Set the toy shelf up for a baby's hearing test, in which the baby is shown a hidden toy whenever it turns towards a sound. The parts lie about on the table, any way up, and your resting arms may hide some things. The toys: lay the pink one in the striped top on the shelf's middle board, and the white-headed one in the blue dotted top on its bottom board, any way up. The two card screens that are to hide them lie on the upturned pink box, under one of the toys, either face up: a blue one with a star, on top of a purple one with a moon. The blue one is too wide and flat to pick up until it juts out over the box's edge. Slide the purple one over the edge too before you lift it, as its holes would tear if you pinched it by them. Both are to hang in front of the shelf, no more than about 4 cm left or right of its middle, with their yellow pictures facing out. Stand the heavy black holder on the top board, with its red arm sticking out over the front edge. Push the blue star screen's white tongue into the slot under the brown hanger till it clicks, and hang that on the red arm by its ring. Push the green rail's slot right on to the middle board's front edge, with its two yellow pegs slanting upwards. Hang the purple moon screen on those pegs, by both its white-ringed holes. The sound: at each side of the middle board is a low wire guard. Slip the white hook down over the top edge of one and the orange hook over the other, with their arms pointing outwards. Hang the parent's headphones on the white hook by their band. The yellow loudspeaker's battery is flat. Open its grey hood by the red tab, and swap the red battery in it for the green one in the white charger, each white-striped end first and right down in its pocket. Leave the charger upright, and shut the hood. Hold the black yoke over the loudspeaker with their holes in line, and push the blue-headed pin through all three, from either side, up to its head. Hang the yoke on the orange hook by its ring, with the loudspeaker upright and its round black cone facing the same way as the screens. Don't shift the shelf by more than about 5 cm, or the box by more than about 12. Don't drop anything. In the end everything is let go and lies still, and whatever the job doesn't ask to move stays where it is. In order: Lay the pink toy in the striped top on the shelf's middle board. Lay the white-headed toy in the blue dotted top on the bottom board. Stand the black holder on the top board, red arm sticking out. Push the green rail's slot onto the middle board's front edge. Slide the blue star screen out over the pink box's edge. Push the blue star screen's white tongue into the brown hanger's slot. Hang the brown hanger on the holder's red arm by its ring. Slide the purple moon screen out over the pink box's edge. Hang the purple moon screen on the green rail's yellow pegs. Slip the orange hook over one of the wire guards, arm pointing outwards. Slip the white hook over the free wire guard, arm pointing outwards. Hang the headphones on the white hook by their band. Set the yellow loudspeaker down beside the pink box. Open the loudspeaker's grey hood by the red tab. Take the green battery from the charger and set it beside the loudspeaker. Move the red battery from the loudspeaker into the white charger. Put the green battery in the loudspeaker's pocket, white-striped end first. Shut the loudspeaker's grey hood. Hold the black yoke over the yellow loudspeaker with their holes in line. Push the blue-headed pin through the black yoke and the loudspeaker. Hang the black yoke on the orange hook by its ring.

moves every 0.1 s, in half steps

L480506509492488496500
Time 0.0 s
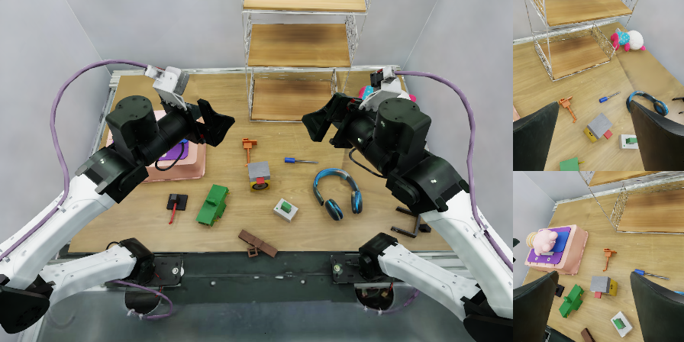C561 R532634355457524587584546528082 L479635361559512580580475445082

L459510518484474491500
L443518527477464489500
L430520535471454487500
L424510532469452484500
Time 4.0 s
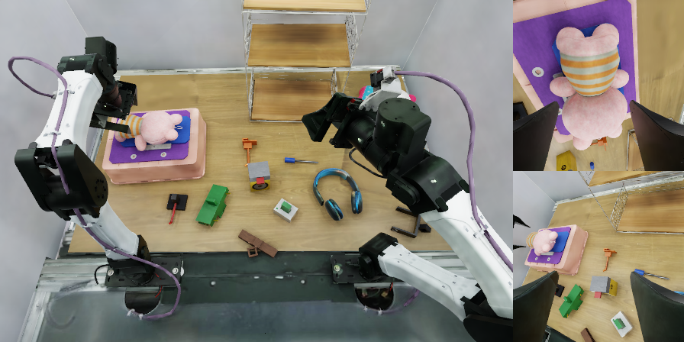C561 R532634355457524587584546528082 L407674387467590527512476596082

L482516501496490500500
L486510501498492500500
L486504499500494502500
L488502499
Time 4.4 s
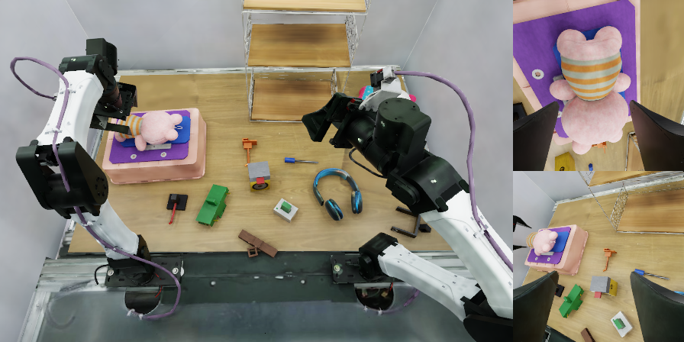C561 R532634355457524587584546528082 L407676387467591526511476597082

L488502499
L488502497
L490502498
L494500498
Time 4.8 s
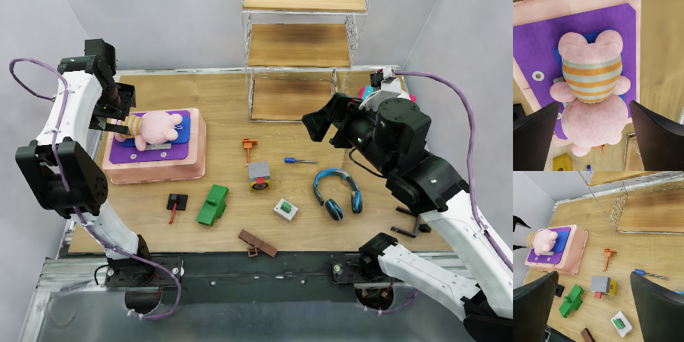C561 R532634355457524587584546528082 L406676387467591525509476597082

L496500500
hold
hold
hold
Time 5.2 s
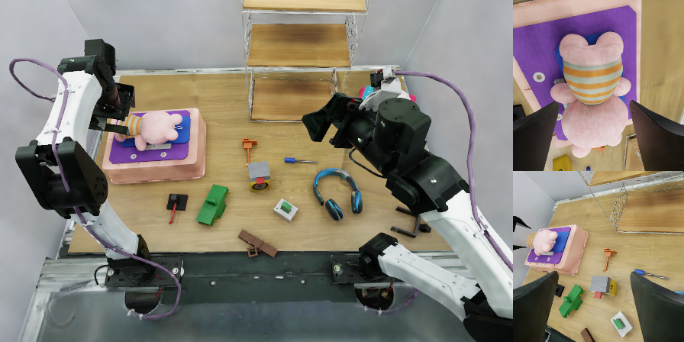C561 R532634355457524587584546528082 L405676387466591525509477597082

hold
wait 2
L496518508494500502500
L489534511492498504500
L487544515488498505500
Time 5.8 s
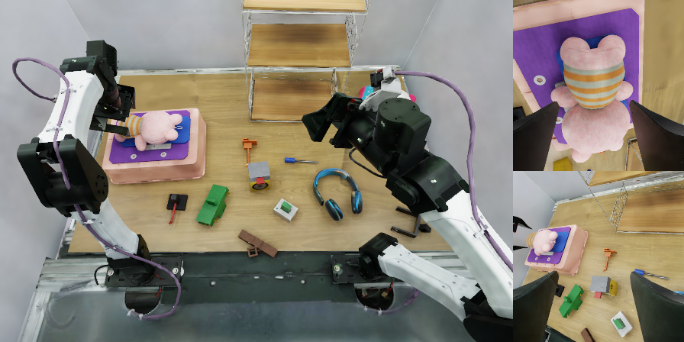C561 R532634355457524587584546528082 L405678387465591523508478597082

L489544517492498504500
L489534513
L491526512
L494518506
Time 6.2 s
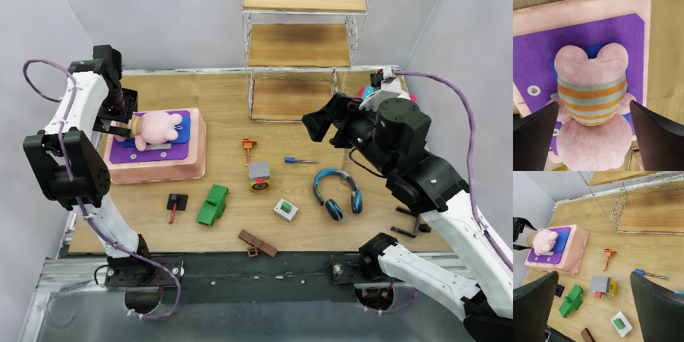C561 R532634355457524587584546528082 L403684390463591520508482598082

L494520506
L496520506
L494524506
L494526504
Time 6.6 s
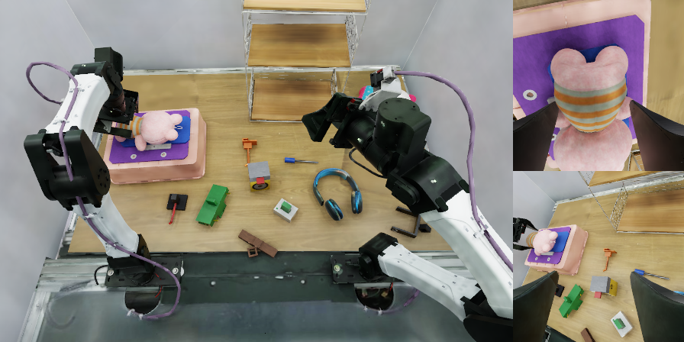C561 R532634355457524587584546528082 L403686390463591521508481598082

L496526504
L496520502
L496514502
L496510500
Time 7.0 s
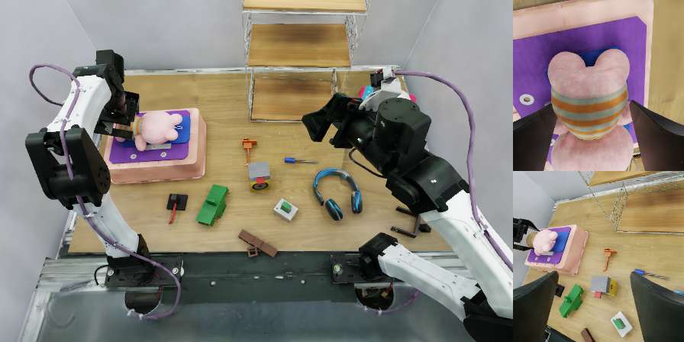C561 R532634355457524587584546528082 L403688391463591521508481598082

L498508500
L498508498
L498508498
L498508498
L498506498
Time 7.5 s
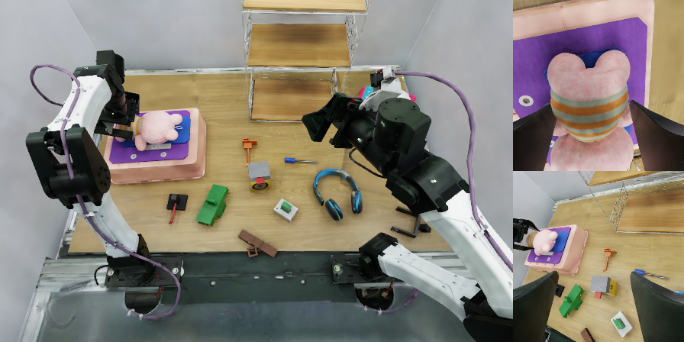C561 R532634355457524587584546528082 L403689391463591520508481598082

hold
hold
hold
L500500498498502500460
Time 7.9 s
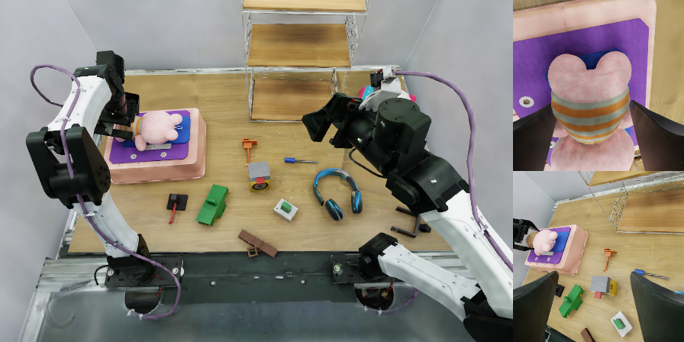C561 R532634355457525587584546528082 L402689391463591520507482598082

L500500498498502500460
L500500498498502500460
L500498498498502500460
L500498500498502500460
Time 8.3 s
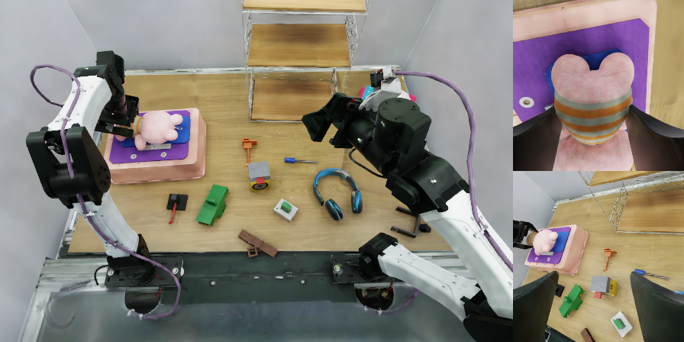C561 R532634355457525587584546528082 L402689391463591520508482598066

L500498498498500500460
hold
L500496500
L502496500
L500496500
L502496500
L500496500
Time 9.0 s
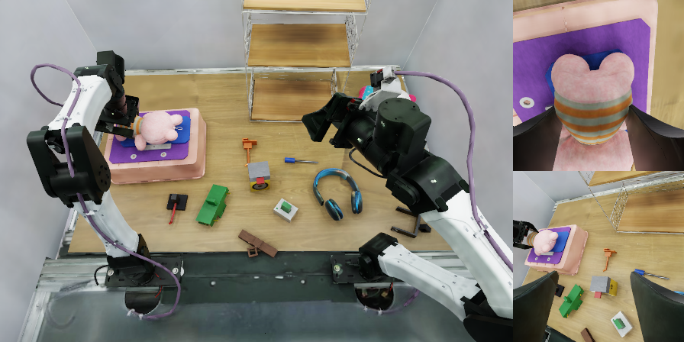C561 R532634355457525587584546528082 L402689391463591519508483598066

L500496500
hold
hold
hold
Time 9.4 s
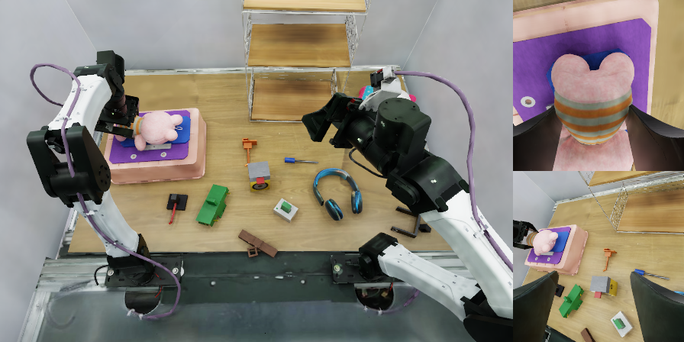C561 R532634355457525587584546528082 L402689391463591518508483598066

hold
L500470504504500500490
L500444506
L511420487506500500490
L520410465506500500490
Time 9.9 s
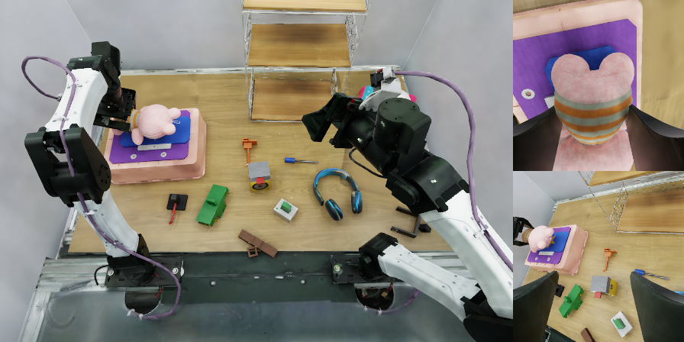C561 R532634355457525587584546528082 L402682391463591520508482598066

L531448429502498500490
L538468410502496500490
L541486406504494500490
L537500402502494498490
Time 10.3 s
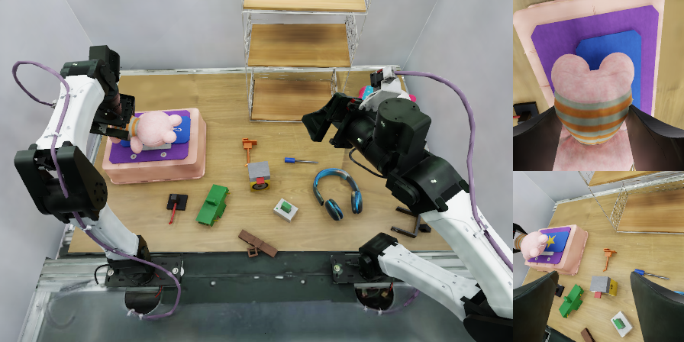C561 R532634355457525587584546528082 L406678379463591519507483598066

L529506407504492498490
L522506415504492498490
L514500413506490498490
L508498412506490498490
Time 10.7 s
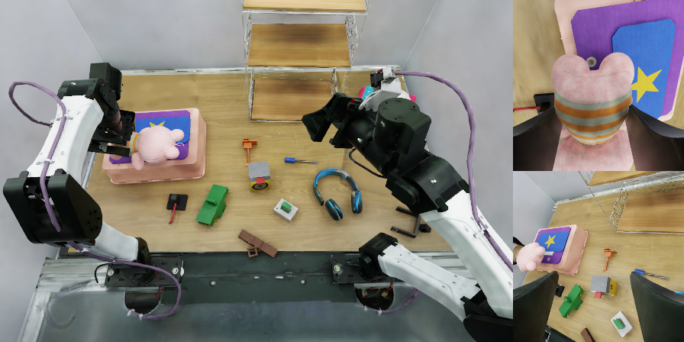C561 R532634355457525587584546528082 L409678366463591518504483598066

L504502412504490498490
L496508408502490498490
L490514407502490498490
L486520411500490498490
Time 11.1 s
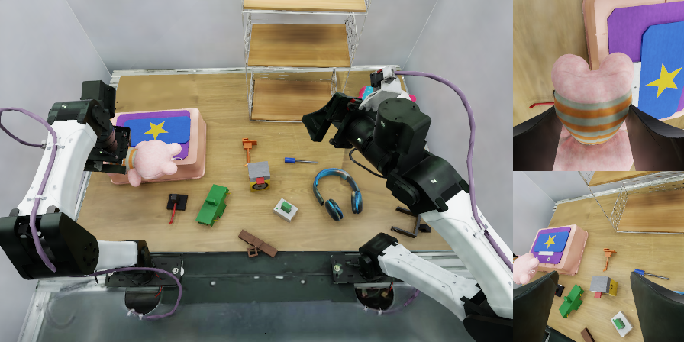C561 R532634355457525587584546528082 L408677353462591518501481598066

L476536419500490498490
L471550429500492498490
L469560438
L470570464504498496490
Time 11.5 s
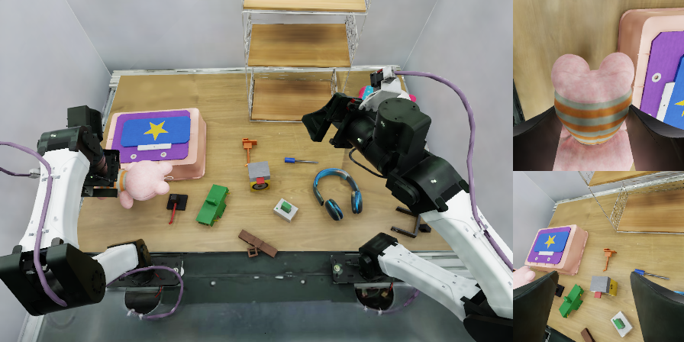C561 R532634355457525587584546528082 L402683339461591512493484598066

L474572491508502496490
L478576505510504496490
L485558515510506496490
L489546523512506497490
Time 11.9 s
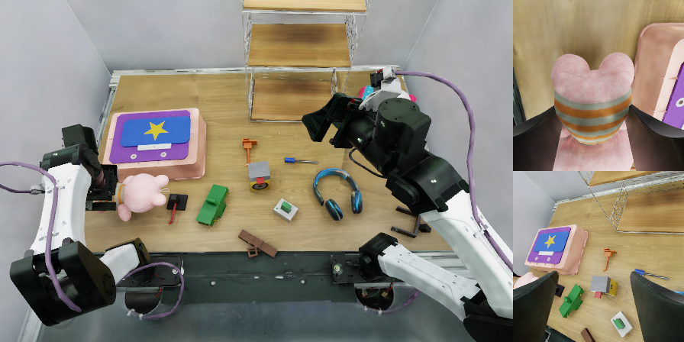C561 R532634355457525587584546528082 L398693335461592510491486599066

L491538528514504499490
L493540524512504499490
L497542520510504496490
L497536520510504496490
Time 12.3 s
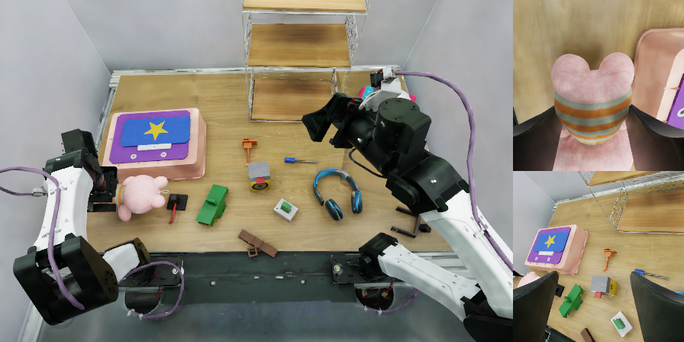C561 R532634355457525587584546528082 L396698337461591512492484598066

L499532518510502496490
L499530518508502496490
L499530516508502496490
L499532514506502496490
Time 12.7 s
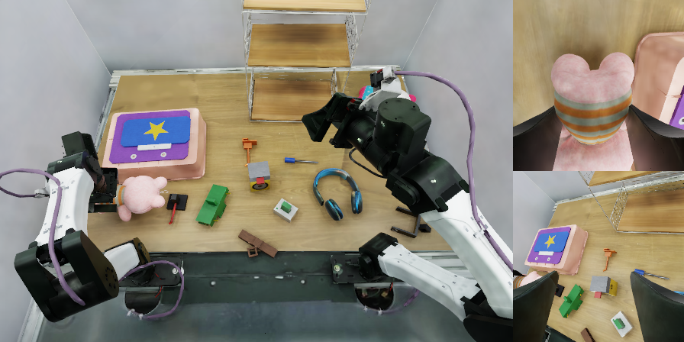C561 R532634355457525587584546528082 L395700337461591512491483598066

L501526512508502496490
L503520512508504496490
L505514512508504496490
L508514510506504496490
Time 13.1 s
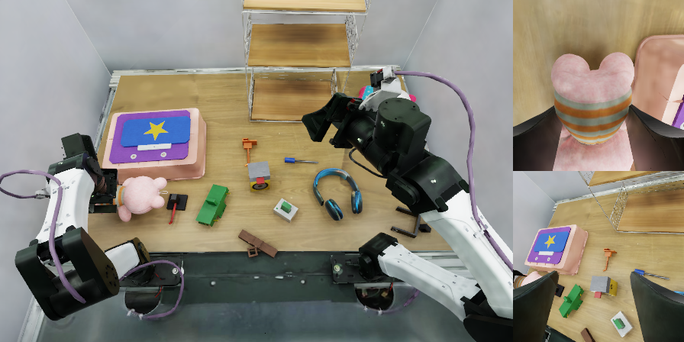C561 R532634355457525587584546528082 L395702338461591513491482598066

L508514510506502496490
L508514508506502496490
L508512508506502496490
L506506506
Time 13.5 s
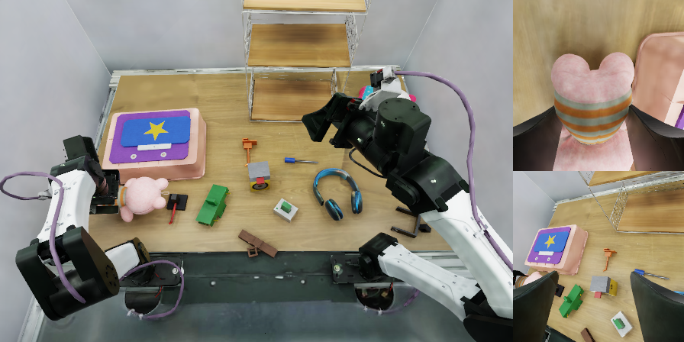C561 R532634355457525587584546528082 L395704338462592514492481598066

L502500506
L500498504
hold
hold
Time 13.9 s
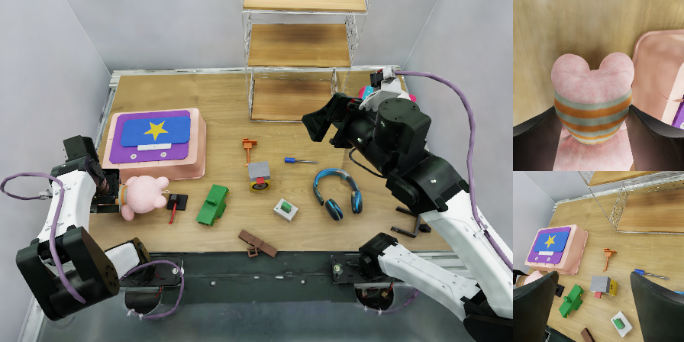C561 R532634355457525587584546528082 L396704339463591516492479598066

hold
hold
hold
hold
L500514498
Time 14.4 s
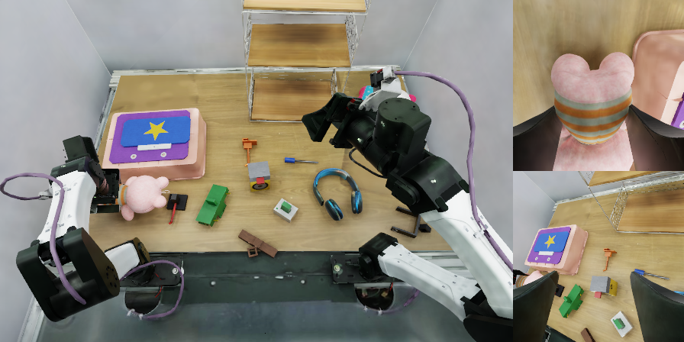C561 R532634355457525587584546528082 L396703339463591517492479597066

L500524498
L500532498498500502490
L498520502
L496516508
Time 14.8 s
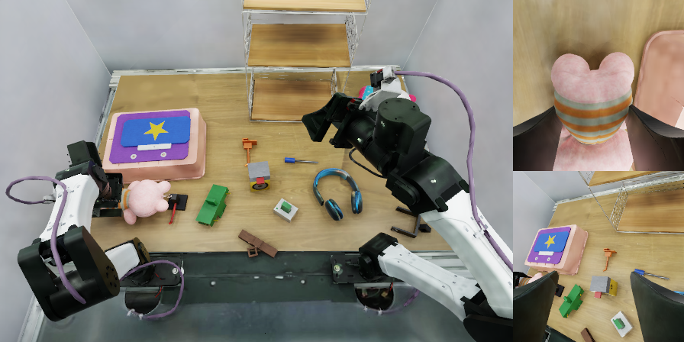C561 R532634355457525587584546528082 L396707338463592516492480598066

L496514510
L496520508
L498520504
L498518506
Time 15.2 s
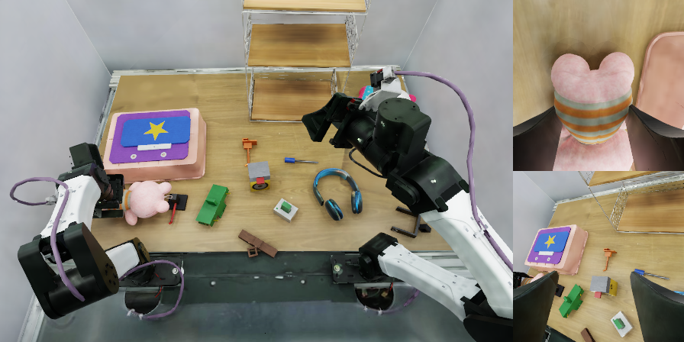C561 R532634355457525587584546528082 L396710338463592516492480598066

L496516506
L496512506
L498508506
L498504506
